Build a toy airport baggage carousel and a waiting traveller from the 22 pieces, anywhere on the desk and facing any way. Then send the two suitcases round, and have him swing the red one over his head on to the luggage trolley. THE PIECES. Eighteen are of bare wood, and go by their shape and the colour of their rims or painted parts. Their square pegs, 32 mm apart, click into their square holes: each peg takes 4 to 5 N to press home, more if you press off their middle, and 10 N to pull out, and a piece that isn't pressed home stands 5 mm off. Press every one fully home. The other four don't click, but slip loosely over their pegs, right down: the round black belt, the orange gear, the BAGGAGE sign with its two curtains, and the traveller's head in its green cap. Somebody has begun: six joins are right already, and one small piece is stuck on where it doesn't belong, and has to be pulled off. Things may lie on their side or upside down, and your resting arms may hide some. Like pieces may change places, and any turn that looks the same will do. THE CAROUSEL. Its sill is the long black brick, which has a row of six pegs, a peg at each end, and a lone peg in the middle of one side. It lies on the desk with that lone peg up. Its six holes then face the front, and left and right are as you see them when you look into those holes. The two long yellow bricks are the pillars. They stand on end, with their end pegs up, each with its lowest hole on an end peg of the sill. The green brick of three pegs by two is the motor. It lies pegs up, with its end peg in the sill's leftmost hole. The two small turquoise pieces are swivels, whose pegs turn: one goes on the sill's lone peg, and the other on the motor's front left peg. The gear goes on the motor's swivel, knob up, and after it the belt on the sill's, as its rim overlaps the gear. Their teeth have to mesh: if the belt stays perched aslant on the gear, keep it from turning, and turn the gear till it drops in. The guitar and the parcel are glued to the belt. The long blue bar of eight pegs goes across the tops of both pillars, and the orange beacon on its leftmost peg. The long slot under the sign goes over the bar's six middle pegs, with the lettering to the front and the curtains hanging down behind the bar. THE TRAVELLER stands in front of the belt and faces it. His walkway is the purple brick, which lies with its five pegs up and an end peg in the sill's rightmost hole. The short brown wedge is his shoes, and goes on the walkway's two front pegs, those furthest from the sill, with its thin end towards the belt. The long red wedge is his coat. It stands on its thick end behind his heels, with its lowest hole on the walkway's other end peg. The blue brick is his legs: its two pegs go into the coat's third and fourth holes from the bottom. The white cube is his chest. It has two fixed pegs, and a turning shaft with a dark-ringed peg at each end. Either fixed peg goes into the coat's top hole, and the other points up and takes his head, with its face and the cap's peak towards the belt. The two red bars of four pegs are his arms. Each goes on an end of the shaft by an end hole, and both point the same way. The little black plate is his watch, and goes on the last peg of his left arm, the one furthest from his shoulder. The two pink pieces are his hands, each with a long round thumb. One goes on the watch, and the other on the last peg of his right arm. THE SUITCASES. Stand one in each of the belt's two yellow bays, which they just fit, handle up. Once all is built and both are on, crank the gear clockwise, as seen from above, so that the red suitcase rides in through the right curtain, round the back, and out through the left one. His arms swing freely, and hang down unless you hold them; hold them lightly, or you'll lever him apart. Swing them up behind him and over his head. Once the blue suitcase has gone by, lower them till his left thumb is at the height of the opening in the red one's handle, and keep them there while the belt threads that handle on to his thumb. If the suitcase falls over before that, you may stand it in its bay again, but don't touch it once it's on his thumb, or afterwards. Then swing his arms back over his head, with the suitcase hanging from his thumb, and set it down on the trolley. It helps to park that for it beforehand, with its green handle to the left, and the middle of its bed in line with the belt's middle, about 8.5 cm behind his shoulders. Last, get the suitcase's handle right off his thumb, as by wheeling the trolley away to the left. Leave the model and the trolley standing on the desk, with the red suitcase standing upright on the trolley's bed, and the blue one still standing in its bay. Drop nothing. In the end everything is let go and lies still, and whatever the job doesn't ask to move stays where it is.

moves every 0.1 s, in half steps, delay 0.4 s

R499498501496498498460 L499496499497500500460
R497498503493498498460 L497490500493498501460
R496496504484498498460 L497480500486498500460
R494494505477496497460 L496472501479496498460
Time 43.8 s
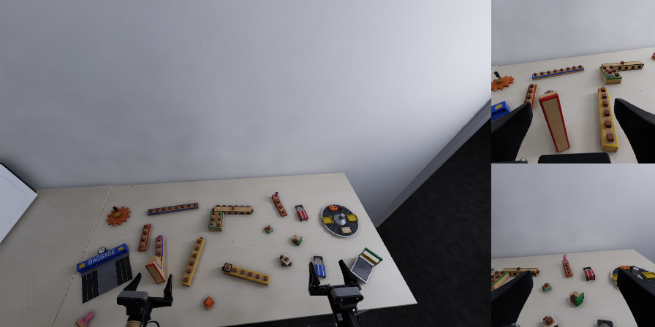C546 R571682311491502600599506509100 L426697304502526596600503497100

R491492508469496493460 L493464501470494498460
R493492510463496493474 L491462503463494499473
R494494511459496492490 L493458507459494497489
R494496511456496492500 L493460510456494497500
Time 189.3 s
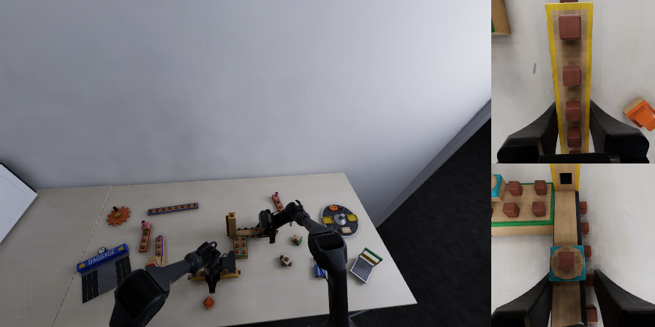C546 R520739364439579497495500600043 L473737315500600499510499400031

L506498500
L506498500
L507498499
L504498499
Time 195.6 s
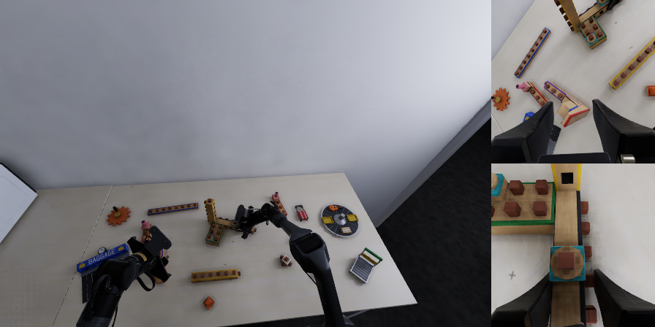C546 R495739372441580513522500598043 L433677316506585552576531442047

R488498508 L499496501
R488498508 L499496501
R488498508 L499496501
R488498508 L499496501
R488498508 L499496501
R488498508 L499496501
R488498508
R488498508
R488498508
R488498508
R488498508
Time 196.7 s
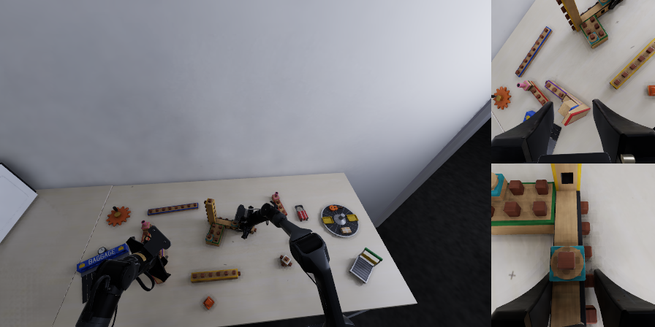C546 R495739372441580513522500598043 L433676316505585553576531443047

R491490511
R495484515506502503490
R495484515506502503490
R495486513
R494486514506502503518
R494484514506502503518
R495484513506502503512
R494480511
R494478511
R491476511
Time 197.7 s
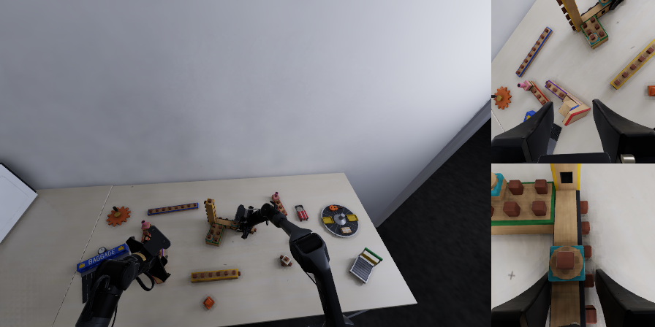C546 R495740373441580513522500597058 L433676316505585553576531443047

R500466508
R510456507
R521432499
R534408495504500504500
R528394465504498504487
R515392431504494504487
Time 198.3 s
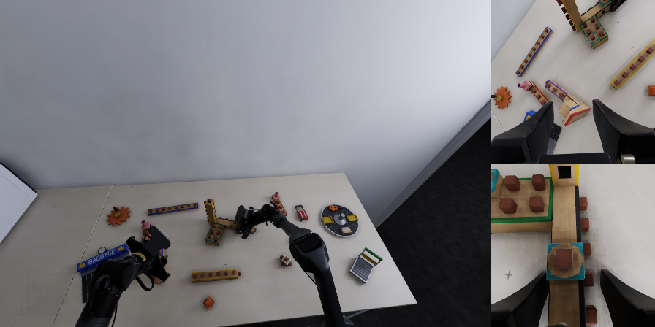C546 R496740372442580513523501597059 L433676316505585553576531443047

R501410414504492502493
R495424414504490502500
R490434419506492503500
R492448450506494503500
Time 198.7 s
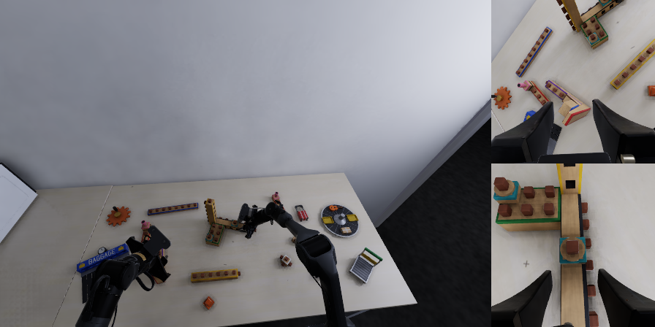C546 R501729367441580514523500597047 L433676316505585553576531443047

R484454451507494504500
R476458446507494504500
R474460431505492506500
R476462454505494506500
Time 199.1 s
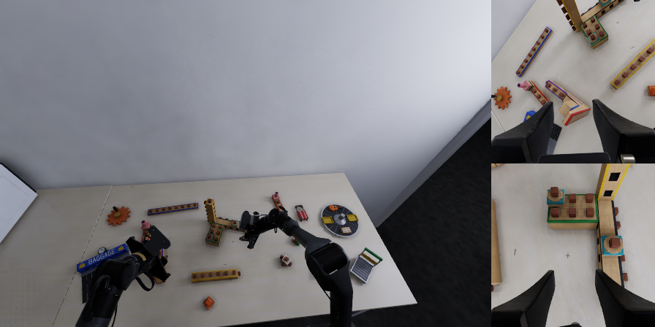C546 R500722351441581509518502598047 L433676316505585553576531443047

R466468458505492506500
R453474456507490504500
R445478445507488504500
R457476461505492506500
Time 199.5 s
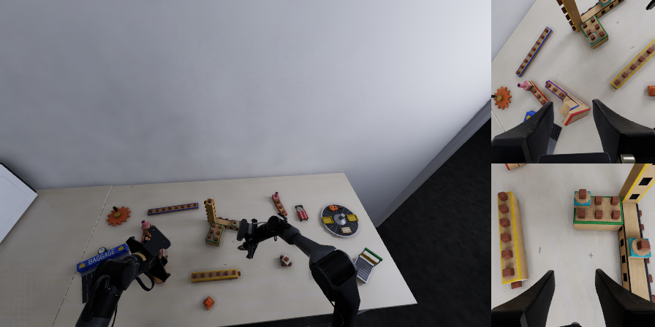C546 R498720340441581505513503599047 L433676316505585553576531443047

R451482466504492507500
R444486467505490509500
R433492458507488507500
R449494469505490506500
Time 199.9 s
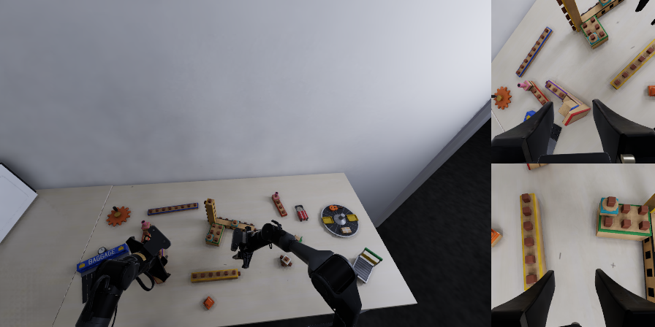C546 R491721331442581501506502600047 L433676316505585553576531443047

R450498467504490504500
R450500467504490504500
R447498467504490504500
R455492476503492506500
